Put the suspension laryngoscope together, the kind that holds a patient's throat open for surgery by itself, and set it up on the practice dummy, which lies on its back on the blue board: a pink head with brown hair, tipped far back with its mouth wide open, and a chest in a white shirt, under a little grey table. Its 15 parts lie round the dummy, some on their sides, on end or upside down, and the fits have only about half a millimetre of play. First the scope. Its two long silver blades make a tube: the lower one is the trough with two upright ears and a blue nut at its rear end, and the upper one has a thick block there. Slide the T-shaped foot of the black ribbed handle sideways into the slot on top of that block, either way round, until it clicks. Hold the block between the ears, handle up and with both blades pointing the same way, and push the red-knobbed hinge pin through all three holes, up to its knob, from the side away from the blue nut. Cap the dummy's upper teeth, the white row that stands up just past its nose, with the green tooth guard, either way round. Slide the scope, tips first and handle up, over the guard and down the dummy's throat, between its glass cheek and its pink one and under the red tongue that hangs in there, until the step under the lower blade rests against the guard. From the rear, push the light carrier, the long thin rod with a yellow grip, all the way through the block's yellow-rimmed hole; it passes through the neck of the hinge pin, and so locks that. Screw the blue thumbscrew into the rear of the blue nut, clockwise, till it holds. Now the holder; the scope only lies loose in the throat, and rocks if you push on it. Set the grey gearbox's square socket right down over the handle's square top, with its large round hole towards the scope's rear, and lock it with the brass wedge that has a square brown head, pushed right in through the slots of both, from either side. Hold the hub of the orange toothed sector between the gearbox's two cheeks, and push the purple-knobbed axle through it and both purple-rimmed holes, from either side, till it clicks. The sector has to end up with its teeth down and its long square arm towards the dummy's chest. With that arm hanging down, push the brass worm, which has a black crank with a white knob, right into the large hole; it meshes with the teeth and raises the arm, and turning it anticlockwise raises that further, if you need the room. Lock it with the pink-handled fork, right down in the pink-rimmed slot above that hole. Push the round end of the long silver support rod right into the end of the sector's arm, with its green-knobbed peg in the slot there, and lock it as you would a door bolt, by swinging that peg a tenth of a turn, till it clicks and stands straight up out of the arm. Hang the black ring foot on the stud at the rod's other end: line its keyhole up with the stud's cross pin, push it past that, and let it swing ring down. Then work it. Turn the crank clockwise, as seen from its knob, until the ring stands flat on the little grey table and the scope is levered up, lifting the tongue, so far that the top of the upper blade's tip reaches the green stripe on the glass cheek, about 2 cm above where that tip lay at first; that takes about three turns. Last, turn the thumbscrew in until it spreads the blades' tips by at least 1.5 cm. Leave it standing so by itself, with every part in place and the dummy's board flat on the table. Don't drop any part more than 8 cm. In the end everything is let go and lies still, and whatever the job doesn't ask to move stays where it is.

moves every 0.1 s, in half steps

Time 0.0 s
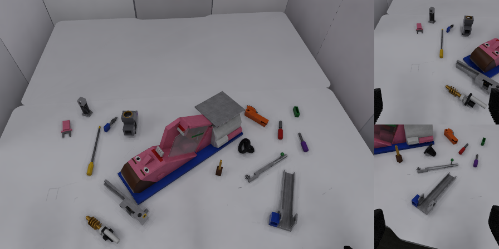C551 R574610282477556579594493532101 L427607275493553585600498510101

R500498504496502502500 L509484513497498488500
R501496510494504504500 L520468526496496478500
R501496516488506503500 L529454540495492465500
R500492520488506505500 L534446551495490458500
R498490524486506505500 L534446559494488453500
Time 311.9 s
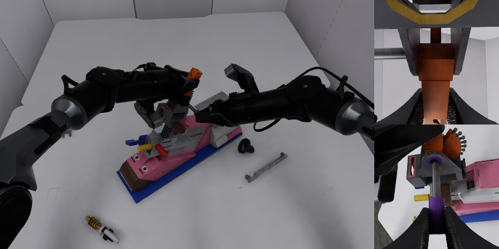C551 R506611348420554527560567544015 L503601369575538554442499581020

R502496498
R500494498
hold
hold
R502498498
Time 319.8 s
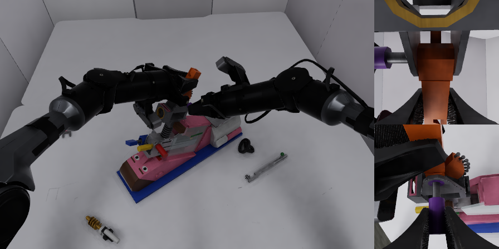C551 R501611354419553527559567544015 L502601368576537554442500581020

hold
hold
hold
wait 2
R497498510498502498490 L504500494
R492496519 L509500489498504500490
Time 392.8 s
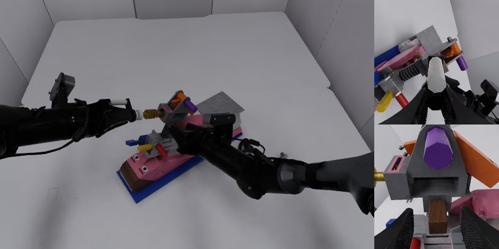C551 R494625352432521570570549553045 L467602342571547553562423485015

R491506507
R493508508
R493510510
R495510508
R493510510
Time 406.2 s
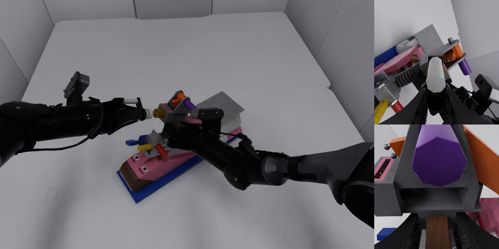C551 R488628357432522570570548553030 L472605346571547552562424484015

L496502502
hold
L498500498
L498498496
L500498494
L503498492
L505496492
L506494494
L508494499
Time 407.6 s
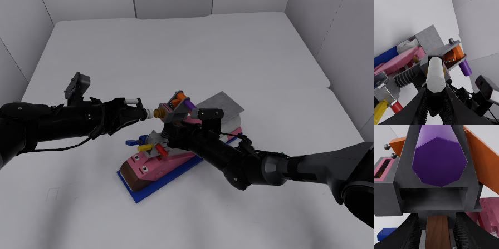C551 R488628357432522570570548552030 L472606346570548553563423486015

L500500504
L502502502
L504502498
L506502496
L508500497
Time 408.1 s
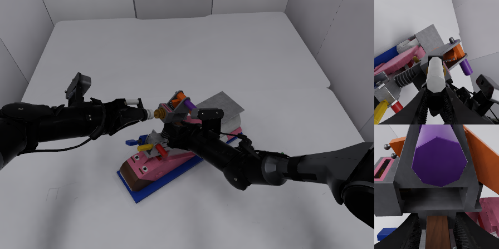C551 R488628357432522570570548552030 L473606346571548552563424485015

L510498497
L510494501
L508492503
L506494504
L503494508
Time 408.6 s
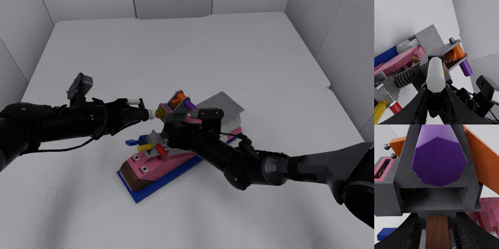C551 R488628357432522570570548552030 L473606346570548553563424486015

L504496506
L504498502
L504498500
L504496500
L504498500
L504498500
L504498500
L504496500
L502496500
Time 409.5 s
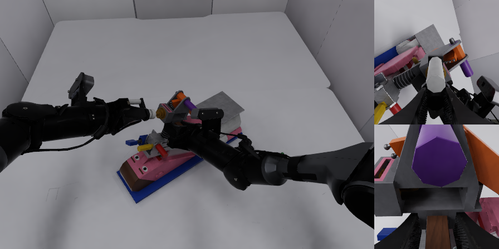C551 R488628357432522570570548552030 L474606347570548552563424485015

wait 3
L504500504
L510504507
L508506507
L510506507
L509506509502498498490
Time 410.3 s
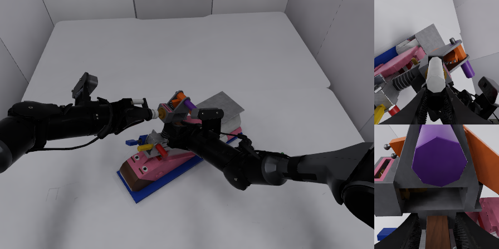C551 R488628357432522570570548552030 L475607348570548552563424485015

L508504507
L510504507
L510506507
L508506505
L508506507
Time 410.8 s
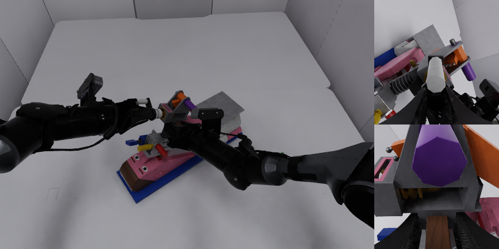C551 R488628357432522570570549552030 L477609349570548553563424484015

L509506509
L508504507
L509504509
L511504509
L510502507
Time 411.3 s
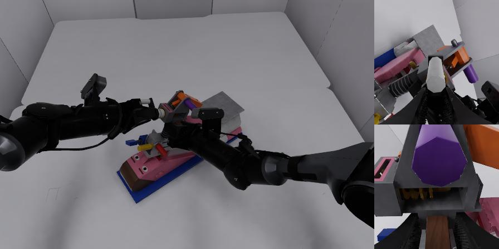C551 R488628357432522570570549552030 L478610350570548553563424484015

L508502505
L500500500
L500500500500500500490
hold
hold
L500500502
L498498500
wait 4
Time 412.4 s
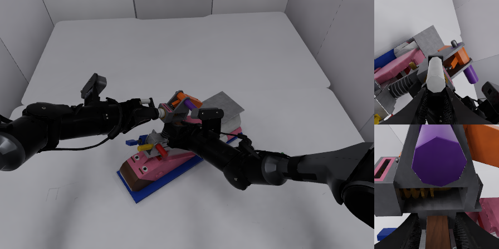C551 R488628357432522570570548552030 L478610350570548553563424484015

hold
L502498502
L504498504
L504498502
L504498502
L502496502
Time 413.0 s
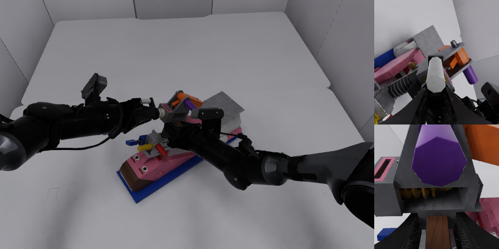C551 R488628357432522570570548552030 L479610350570548553563424485015

L504496502
L504494502
L504494502
L504494502
L504492502
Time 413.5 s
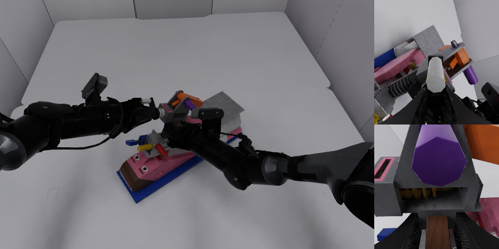C551 R488628357432522570570549552030 L479610350570548553563424485015

L504492502
L504492502
L504498504
L504504506
L504504504
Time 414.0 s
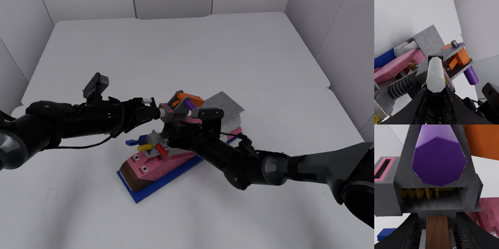C551 R488628357432522570570549552030 L479610351570548553564424485015

L502502504
hold
hold
hold
L504502504
L508504507
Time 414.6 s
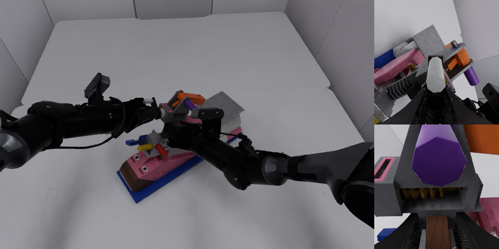C551 R488628357432522570570549552030 L480610351570548553563424485015

L510506507
L512506507
L511508509
L511508509500498498490
L510508507
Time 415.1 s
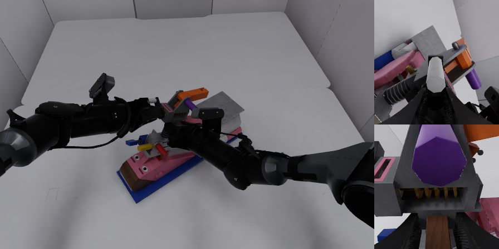C551 R488628358432522570570549552030 L482612353570548553563424485015

L506504504
hold
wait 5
L502504500
L500504498
L500504498
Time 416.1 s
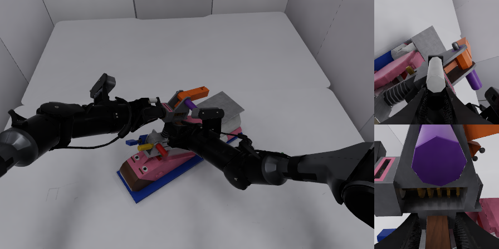C551 R488628358432522570570549552030 L482612353570547553563424484015

L500504498
L500504498
L500504498
L500504498
L500504498
L500504498
L500504498
L500506496498500500490
L498506494
L498506496
L498506496
L498506496
L498506496
L498506496
L498506496
L498506496
L498506496
L496506494
L497506492
L496506494
L496506494
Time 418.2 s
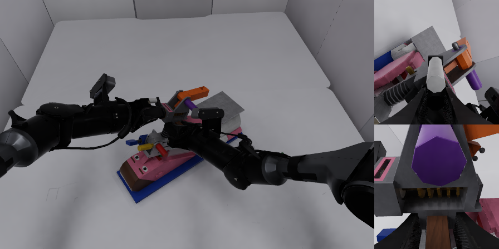C551 R488628358432522570570549552030 L482612353570547554563424484015

L496506494
L496506494
L496506494
L496506496
L496504496
L498504496
L498504498
L498504498
L498504498
hold
L500504498
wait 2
L500502498471484480490
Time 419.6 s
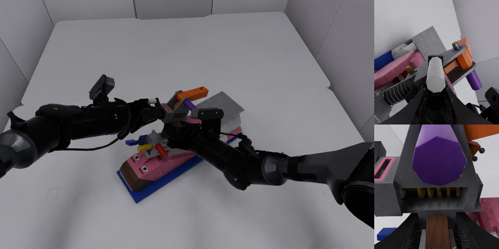C551 R488628357432522570570548553030 L482612352570547554562423486015

L500502498443464457490
L502502498420450442490
L502502498415446435490
L502502500413444435490
L502502500413444435490
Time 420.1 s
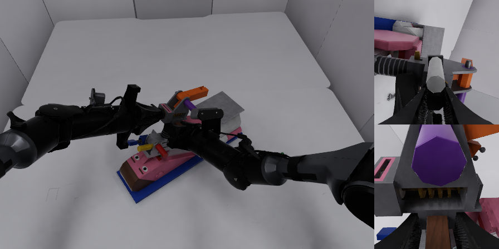C551 R488628357432522570570548553030 L481612352570547554522414546015

L502502500413444433490
L502502500413444433490
L502502502441464455490
L502502502468480475490
L504502502487494491490
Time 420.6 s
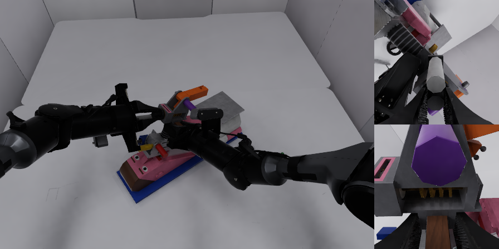C551 R488628357432522570570547553030 L481612352569547554479441578015

L504502502494500496490
hold
hold
L504502500
hold
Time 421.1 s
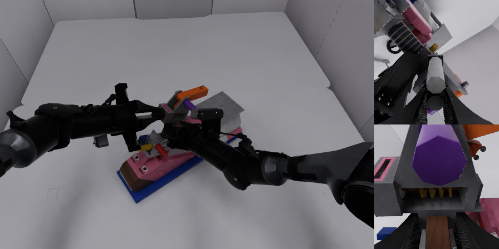C551 R488628357432522570570548553030 L481612352570547554478442579015

hold
hold
hold
hold
L500502500500500502514
L500502500500500502514
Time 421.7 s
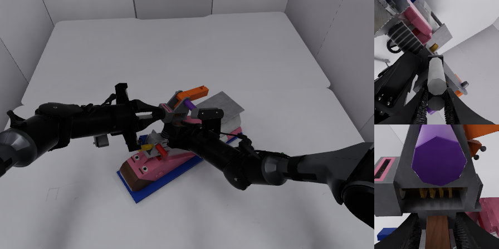C551 R488628357432522570570549552030 L481613352570548553478443579021

L500502500500500502511
L500496500
L500492500
L500492500
L500494500
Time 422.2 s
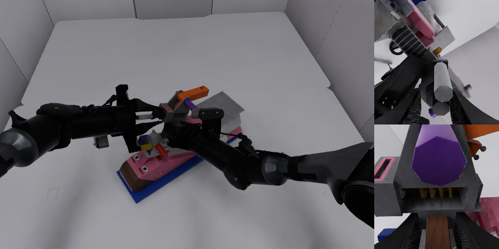C551 R488628357432522570570549552030 L481614352570549553479444580027

L473474484
L446454468504498500500
L437438479513506511500
L442436496520514522500
L449450516524518530500
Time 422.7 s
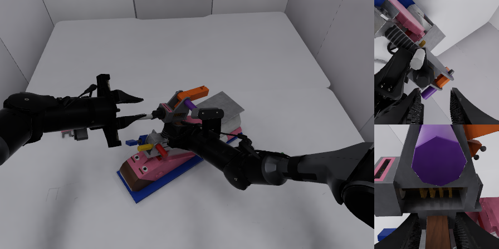C551 R488628357432522570570549552030 L473603350569549554486436575027

L452460528525518534500
L451478536523518538523
L446498544519516542523
L442518548517516545511
L438528549515516545500
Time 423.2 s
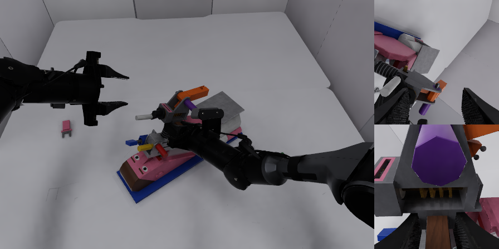C551 R488628357432522570570549552030 L463599359561558554514425564049

L434538551513514545500
L432542551511514545500
L449534536507510533500
L447536534506510533500
L443542538506510533500
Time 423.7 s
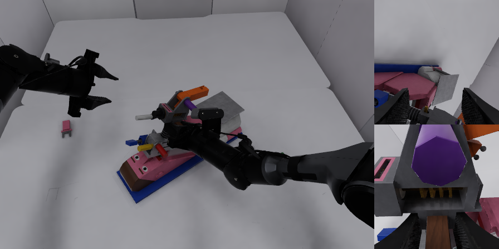C551 R488628357432522570570548552030 L453606367550569553539428557049

L447538534506510531500
L443546534504510530500
L441550536504512532500
L443548532504510530500
L439552531502512532500
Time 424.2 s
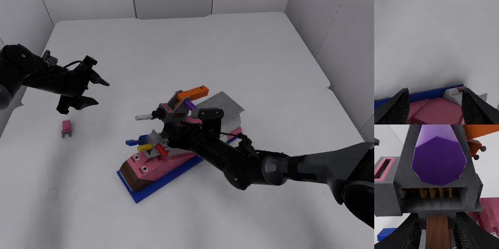C551 R488628357432522570570548552030 L443616374538577551557437552049

L435554531501512534500
L437550531502512532500
L434554527500512532500
L432558527500512532500
L434556525498512530500
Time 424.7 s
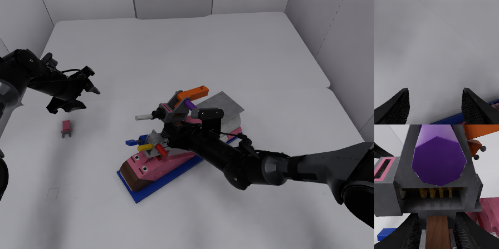C551 R488628357432522570570548552030 L431627380526584548574451546049

L432558525498514530500
L430558523498514532500
L432556519496514532500
L429558517496514532500
L427558516496514532500
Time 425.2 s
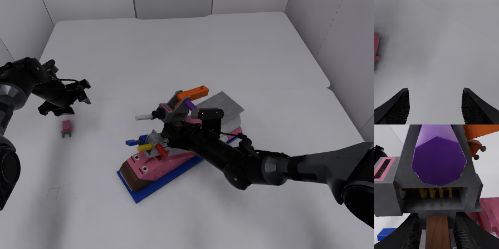C551 R488628357432522570570548552030 L419639384512589543587469539049

L429556515496514530500
L427556514494514530500
L425554514494516530500
L427550510494514528500
L446534504496510520500
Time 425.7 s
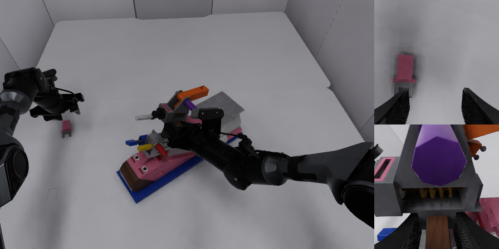C551 R488628357432522570570548552030 L407651387500592538594487531049

L458532505497506516500
L465528509499506512500
L467528513499504512500
L469526512499504510500
L471520510501502508500
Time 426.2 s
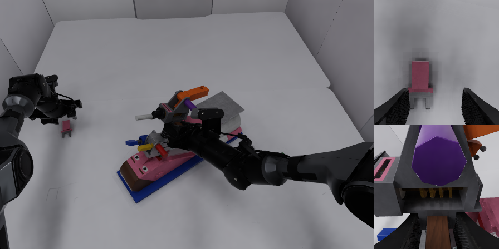C551 R488628357432522570570548552030 L403657388495593536596494527049

L475516508502502506500
L475514508502502506500
L477512510502502506500
L477512508502502506500
L477510506502502506500
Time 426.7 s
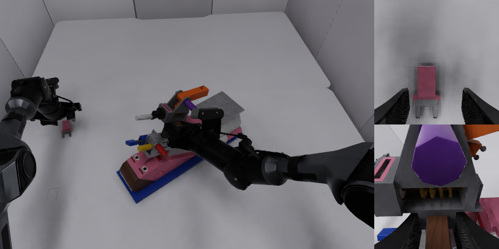C551 R488628357432522570570548552030 L400660389493593535597498526049

L482506505
L484502503
L486500503
L486500503
L486500503
L486498503
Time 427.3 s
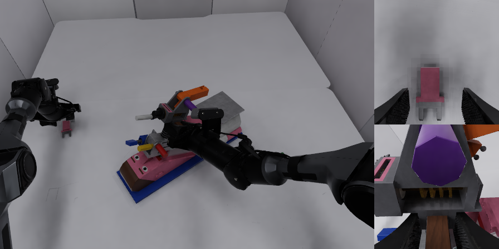C551 R488628357432522570570548552030 L399661389492593535597499525049

L490500503
L494500502
hold
hold
hold
